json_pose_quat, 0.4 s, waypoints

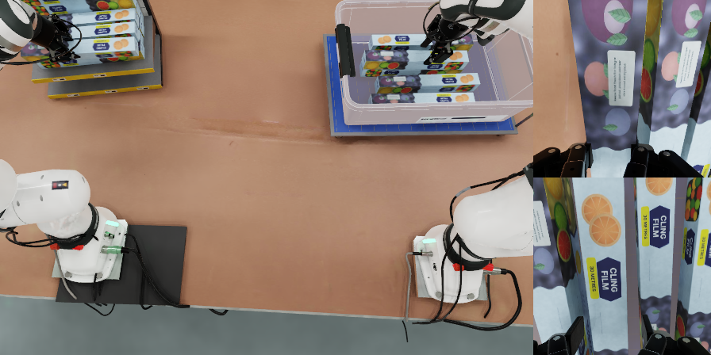R 584 -463 157, -1 21 -98, -100 -5 0, 64. L 509 612 200, 28 -21 -94, 95 16 25, 37. Camera -196 -1 1142, 33 1 -94, 5 -100 0
{"right": {"position": [0.584, -0.463, 0.157], "rotation": [0.072, -0.720, 0.686, 0.078], "gripper": 0.064}, "left": {"position": [0.509, 0.612, 0.200], "rotation": [0.180, 0.647, 0.741, 0.012], "gripper": 0.037}}

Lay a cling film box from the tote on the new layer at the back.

{"right": {"position": [0.588, -0.461, 0.154], "rotation": [0.073, -0.721, 0.685, 0.078]}, "left": {"position": [0.510, 0.612, 0.199], "rotation": [0.181, 0.646, 0.741, 0.009], "gripper": 0.000}}
